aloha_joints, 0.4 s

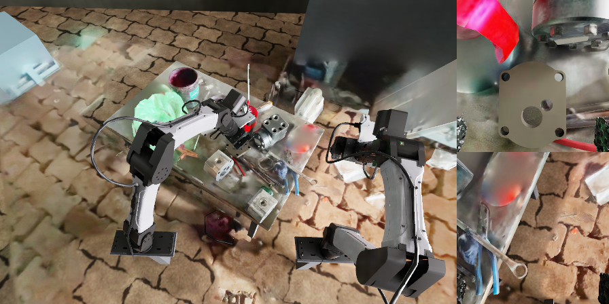R joints -13 61 66 -65 -8 -1, 250 -338 218, 52 3 -85, -14 -98 -12, 93. L joints -37 119 97 -44 5 13, 390 2 90, 28 -32 -91, -77 -64 -1, 94. Camera -172 25 876, 53 1 -85, 3 -100 1
[-0.640, 2.073, 1.693, -0.762, 0.088, 0.219, 1.00, -0.220, 1.058, 1.158, -1.140, -0.145, -0.010, 0.99]

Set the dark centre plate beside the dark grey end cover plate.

[-0.649, 2.154, 1.611, -0.605, 0.079, 0.180, 1.00, -0.220, 1.058, 1.158, -1.140, -0.145, -0.010, 1.00]
